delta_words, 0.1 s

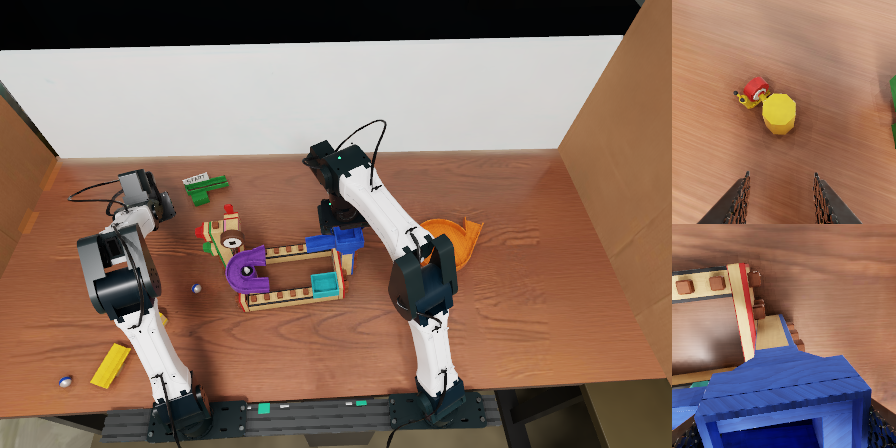R 26 778 517, 9 99 13, 99 -11 13, 65. L -486 890 657, -27 72 64, 92 0 38, 32. Camera 964, 0 83 56, 100 0 0

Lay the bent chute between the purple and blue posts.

R right 1 down 2 near 1 tipnear 1 tipright 1 close 41 L left 7 down 1 away 7 tipaway 1 cw 1 open 1
